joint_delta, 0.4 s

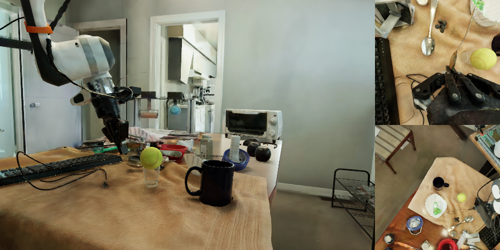R joints 15 19 18 -129 -48 143 -114, 486 256 96, 26 -23 -94, 6 -97 26, 8. Camera 168 -389 252, 67 74 -10, 74 -67 4

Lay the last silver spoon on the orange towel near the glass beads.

R526548460500371556566492
